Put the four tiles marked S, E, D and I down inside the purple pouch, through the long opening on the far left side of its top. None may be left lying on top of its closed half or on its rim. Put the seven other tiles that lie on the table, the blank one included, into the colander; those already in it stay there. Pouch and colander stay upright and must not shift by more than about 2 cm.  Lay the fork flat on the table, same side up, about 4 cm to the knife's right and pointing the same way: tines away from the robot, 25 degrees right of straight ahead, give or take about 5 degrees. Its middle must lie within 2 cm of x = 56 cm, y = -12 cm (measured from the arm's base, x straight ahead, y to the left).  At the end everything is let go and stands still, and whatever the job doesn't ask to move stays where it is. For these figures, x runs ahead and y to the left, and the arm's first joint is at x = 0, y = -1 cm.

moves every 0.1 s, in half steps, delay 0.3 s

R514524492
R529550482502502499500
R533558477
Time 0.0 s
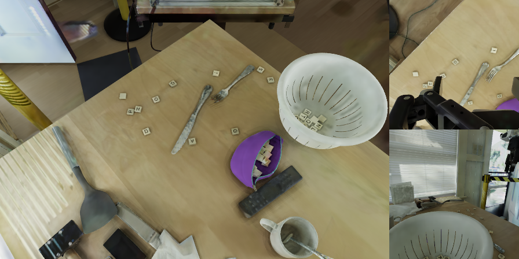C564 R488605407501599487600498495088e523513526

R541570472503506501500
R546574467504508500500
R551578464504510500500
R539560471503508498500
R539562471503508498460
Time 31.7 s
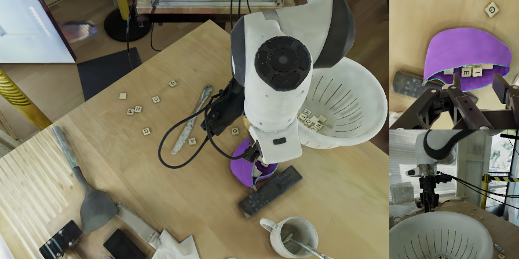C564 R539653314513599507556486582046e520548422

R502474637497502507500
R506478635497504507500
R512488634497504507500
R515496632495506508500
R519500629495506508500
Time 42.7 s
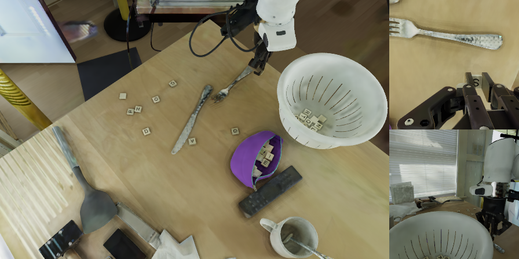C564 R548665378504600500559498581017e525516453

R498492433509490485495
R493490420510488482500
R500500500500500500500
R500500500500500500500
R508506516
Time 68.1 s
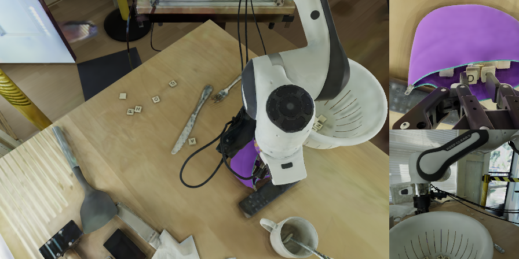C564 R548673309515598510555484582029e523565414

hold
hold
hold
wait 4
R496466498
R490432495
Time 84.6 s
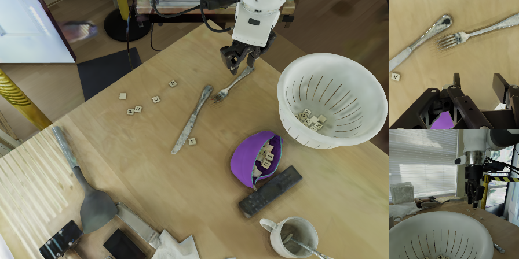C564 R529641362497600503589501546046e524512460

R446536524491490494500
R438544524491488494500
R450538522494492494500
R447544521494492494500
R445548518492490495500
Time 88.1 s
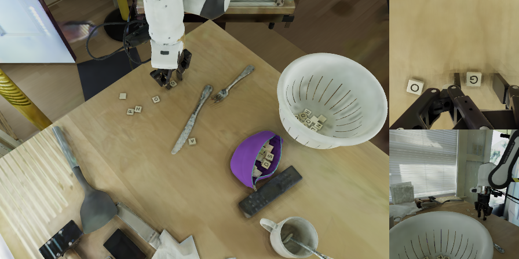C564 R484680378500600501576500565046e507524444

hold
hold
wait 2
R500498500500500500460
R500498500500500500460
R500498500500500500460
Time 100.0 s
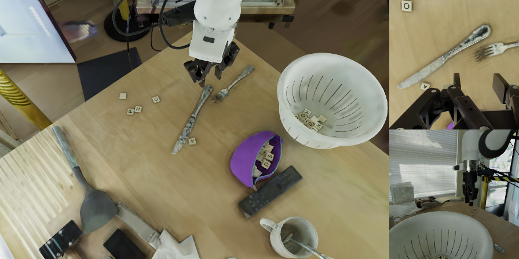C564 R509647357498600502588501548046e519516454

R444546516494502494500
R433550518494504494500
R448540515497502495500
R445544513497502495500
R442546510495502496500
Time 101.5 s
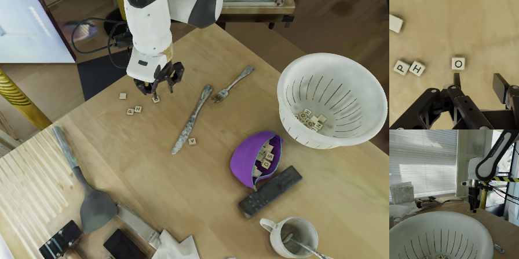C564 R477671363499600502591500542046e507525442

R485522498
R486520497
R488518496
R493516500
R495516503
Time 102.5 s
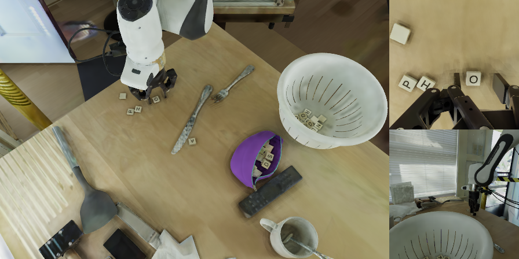C564 R471679364499600502591500542046e504530437

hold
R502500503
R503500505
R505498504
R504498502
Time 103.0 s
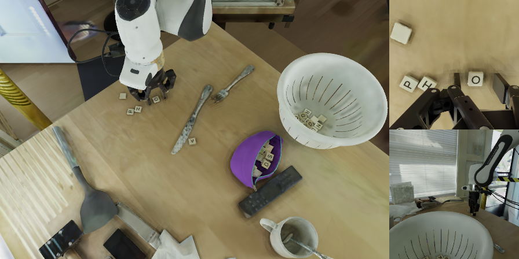C564 R471680363500600500591500542046e503531437

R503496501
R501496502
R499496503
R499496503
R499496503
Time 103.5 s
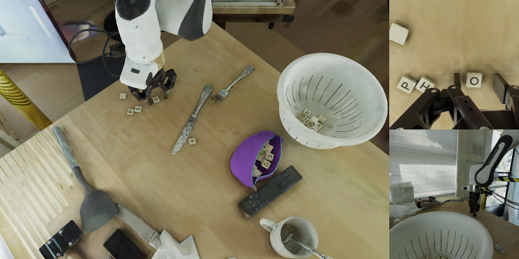C564 R471680364500600500591500542046e503531437

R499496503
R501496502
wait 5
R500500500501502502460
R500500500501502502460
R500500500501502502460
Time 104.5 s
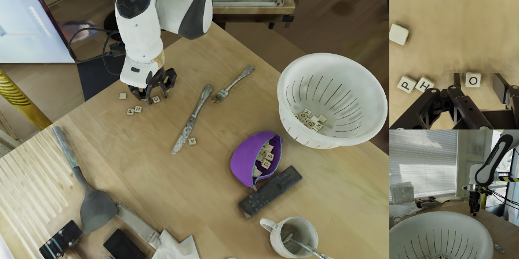C564 R471680364500600499591500542046e503530438

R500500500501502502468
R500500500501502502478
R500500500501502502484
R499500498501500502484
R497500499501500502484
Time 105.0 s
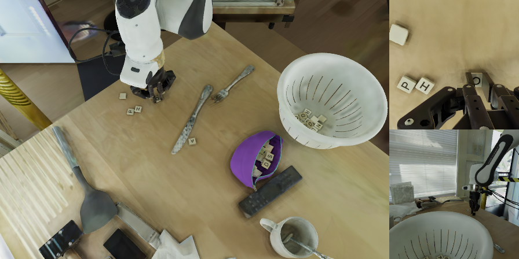C564 R471680364500600499591500542017e503530438

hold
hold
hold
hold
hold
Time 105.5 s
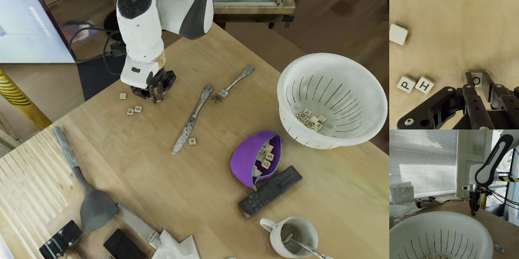C564 R471679364500600500591500541017e504530437

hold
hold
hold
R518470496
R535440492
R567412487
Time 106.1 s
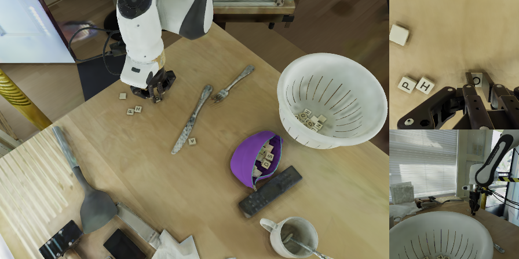C564 R471679364499600500591501542017e504530438

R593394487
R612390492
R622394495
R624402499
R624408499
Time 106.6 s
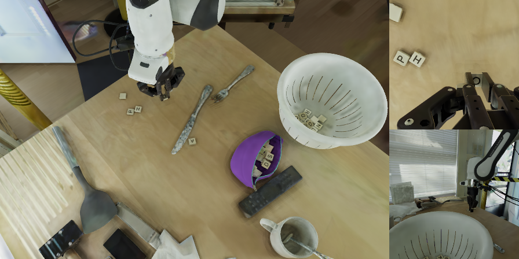C564 R478671360499600499591501542017e508526441

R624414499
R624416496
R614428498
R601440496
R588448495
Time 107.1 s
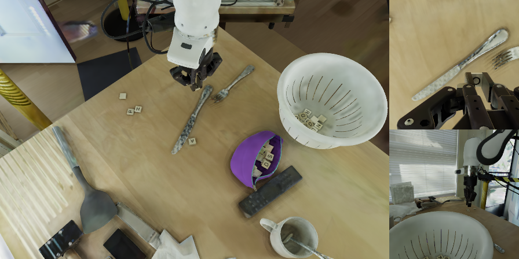C564 R504651356499600499591501542017e518517451

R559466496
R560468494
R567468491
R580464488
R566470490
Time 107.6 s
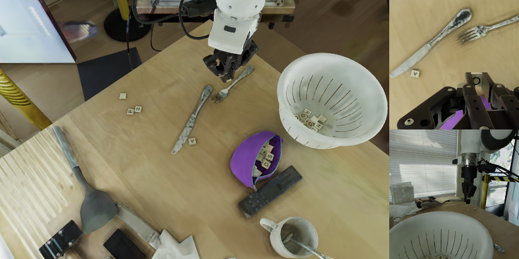C564 R522640355499600499591501542017e522514457

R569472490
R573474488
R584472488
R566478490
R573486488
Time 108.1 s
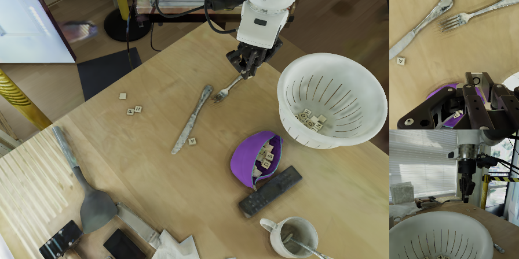C564 R534635353499600499591501541017e525513458

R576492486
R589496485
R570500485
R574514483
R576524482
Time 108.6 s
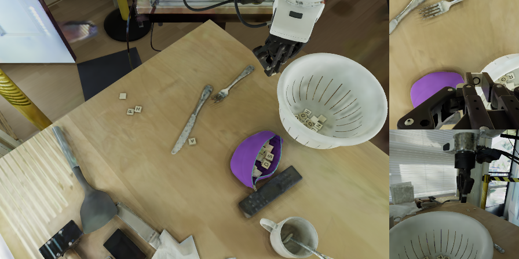C564 R548631352499600498591501541017e528513458

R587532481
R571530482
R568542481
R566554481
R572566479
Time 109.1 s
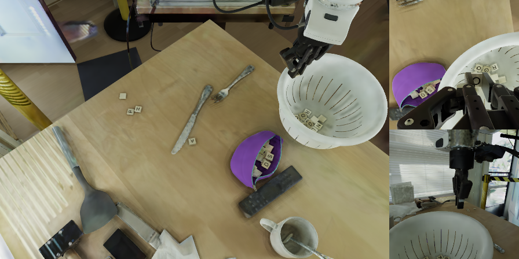C564 R562632350499600499591501541017e531515455

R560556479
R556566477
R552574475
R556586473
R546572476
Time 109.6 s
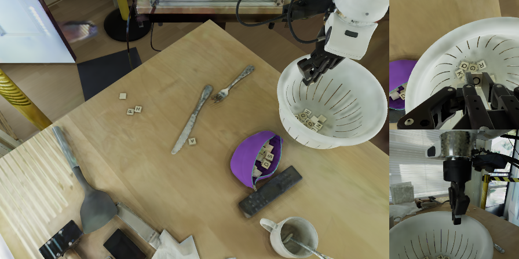C564 R572640350498600500591502541017e535519449

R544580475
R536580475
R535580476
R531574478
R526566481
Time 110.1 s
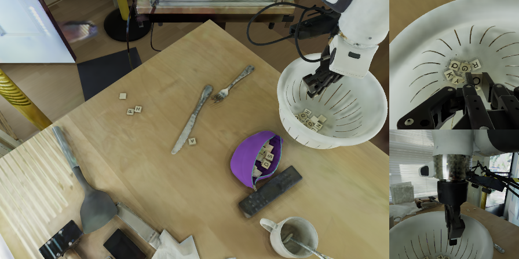C564 R579652349498600500591502542017e539525442

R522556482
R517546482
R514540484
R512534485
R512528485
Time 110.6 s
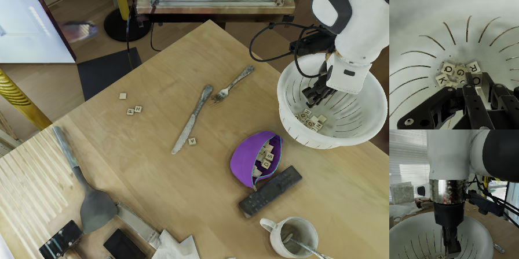C564 R582663348498600501591501542017e542531436

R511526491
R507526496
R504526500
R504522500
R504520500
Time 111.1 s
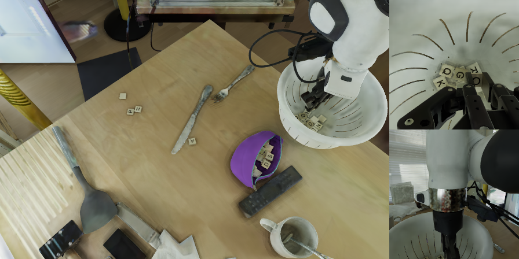C564 R583667347498600501591501542017e542533434

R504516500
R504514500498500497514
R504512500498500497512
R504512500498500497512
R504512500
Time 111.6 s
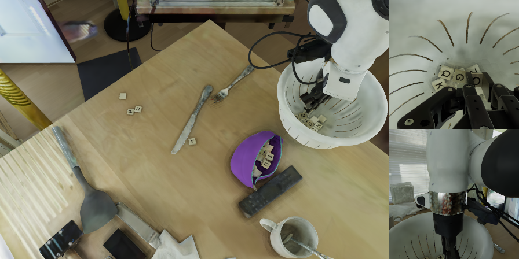C564 R583668347499600501591501542017e542534434

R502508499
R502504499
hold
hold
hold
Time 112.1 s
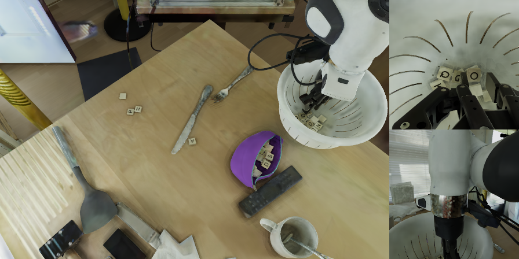C564 R583670347499600499591501542029e543534434

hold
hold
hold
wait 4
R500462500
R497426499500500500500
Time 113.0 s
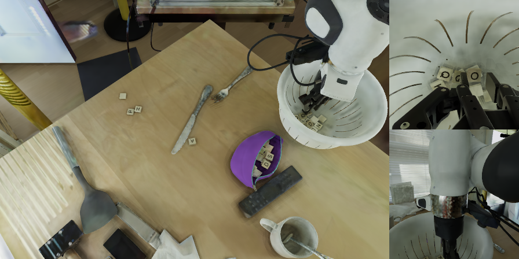C564 R583670347500600499591500541029e542534433

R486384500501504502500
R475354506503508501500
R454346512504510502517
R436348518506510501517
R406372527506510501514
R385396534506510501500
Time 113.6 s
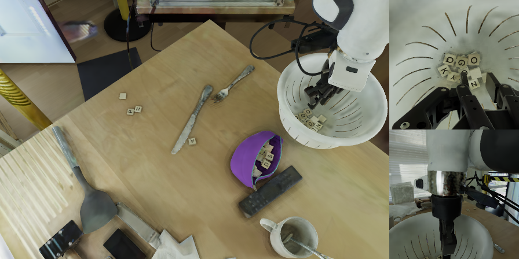C564 R582656345501600498592500539031e540528439

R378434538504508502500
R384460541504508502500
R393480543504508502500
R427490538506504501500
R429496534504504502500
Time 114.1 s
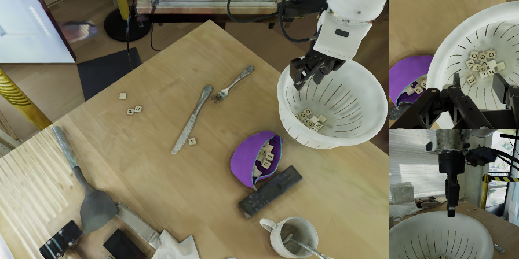C564 R565634345501600498595500532046e533518450

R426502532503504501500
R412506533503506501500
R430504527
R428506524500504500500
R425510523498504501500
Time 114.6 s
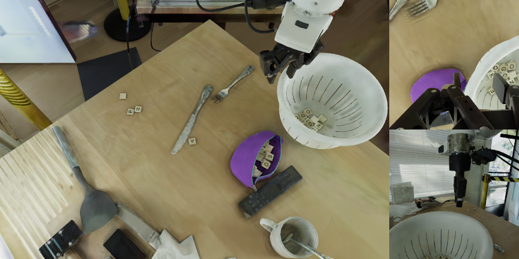C564 R549633349500600500596500528046e528515454

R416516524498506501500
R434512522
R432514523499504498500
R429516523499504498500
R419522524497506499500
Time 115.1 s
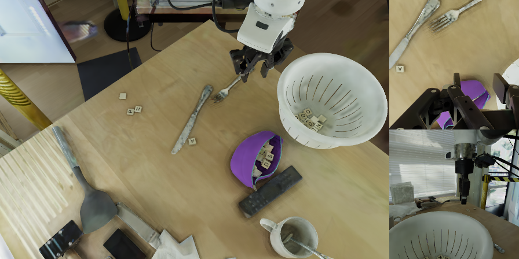C564 R536635351500600501597500525046e525514456

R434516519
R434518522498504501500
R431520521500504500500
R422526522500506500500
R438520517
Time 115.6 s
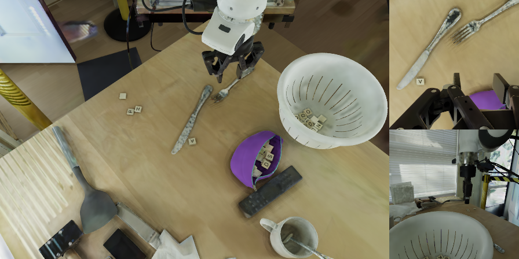C564 R521640354500600500598500521046e522514456

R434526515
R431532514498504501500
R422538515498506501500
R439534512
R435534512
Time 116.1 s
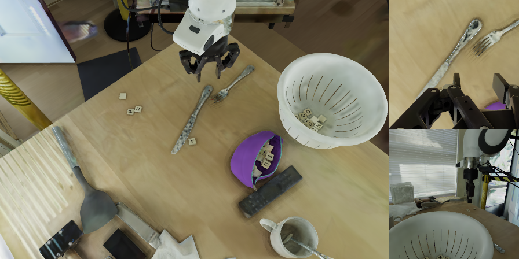C564 R508644357500600500599500517046e519514456

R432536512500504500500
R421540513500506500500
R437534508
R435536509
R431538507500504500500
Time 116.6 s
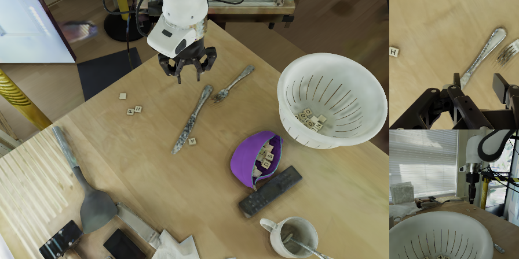C564 R496649359500600500599500514046e516515454

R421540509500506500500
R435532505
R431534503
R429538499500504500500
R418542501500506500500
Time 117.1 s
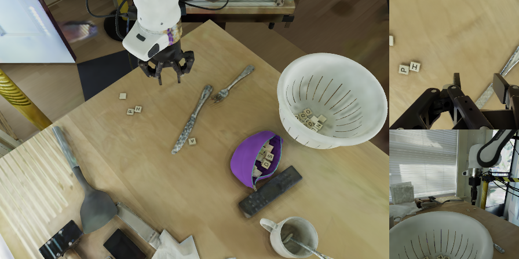C564 R482655363500600500600500509046e512518451

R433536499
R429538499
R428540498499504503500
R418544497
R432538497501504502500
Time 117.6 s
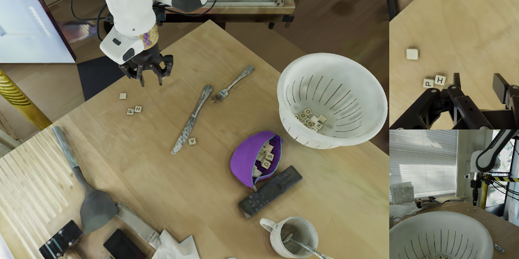C564 R469661365501600500600499505046e507521447

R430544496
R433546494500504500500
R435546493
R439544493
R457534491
